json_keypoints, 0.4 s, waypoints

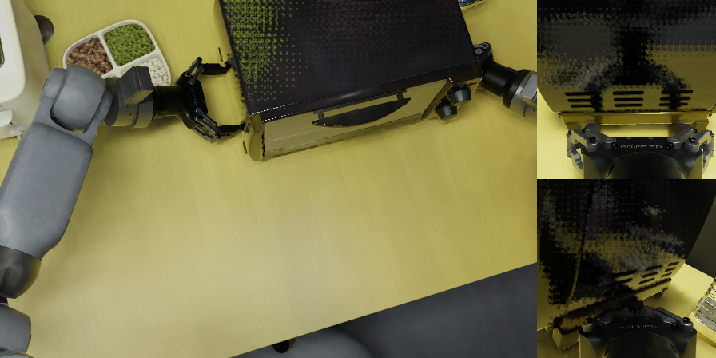R 656 -211 6, 53 79 -32, 84 -44 31, 0. L 536 104 10, 25 -80 -54, -96 -29 -1, 101. Camera 148 35 1146, 21 1 -98, 6 -100 0
{"right": {"points": [593.0, -305.5, 44.4, 647.7, -206.4, 3.3, 664.6, -215.2, 9.4]}, "left": {"points": [505.2, 200.3, 74.8, 478.1, 86.4, 9.0, 593.3, 121.9, 10.6]}}

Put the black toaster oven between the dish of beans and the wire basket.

{"right": {"points": [597.0, -305.0, 50.7, 652.8, -206.2, 10.5, 669.5, -215.1, 16.9]}, "left": {"points": [509.1, 199.8, 73.8, 482.4, 84.9, 9.4, 597.5, 121.5, 9.7]}}
